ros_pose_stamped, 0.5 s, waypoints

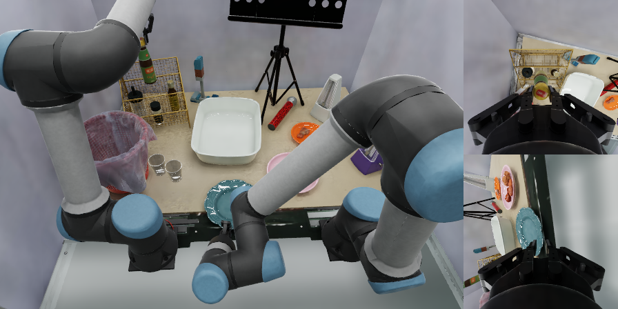R 8 74 64, 72 -14 -68, -67 13 -73, 22. L 627 364 381, 0 0 -100, 19 -98 0, 31. Camera -386 72 867, 67 -3 -75, -5 -100 -1
right_pose: {position: {x: 0.0077, y: 0.0736, z: 0.0644}, orientation: {x: -0.584, y: 0.708, z: -0.307, w: 0.253}}
right_gripper: {position: 0.0222}
left_pose: {position: {x: 0.6267, y: 0.3641, z: 0.3812}, orientation: {x: -0.995, y: -0.097, z: 0.001, w: 0.001}}
left_gripper: {position: 0.0308}

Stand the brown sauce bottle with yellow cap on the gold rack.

right_gripper: {position: 0.0221}
left_pose: {position: {x: 0.6272, y: 0.3645, z: 0.2300}, orientation: {x: -0.995, y: -0.097, z: 0.001, w: 0.002}}
left_gripper: {position: 0.0000}
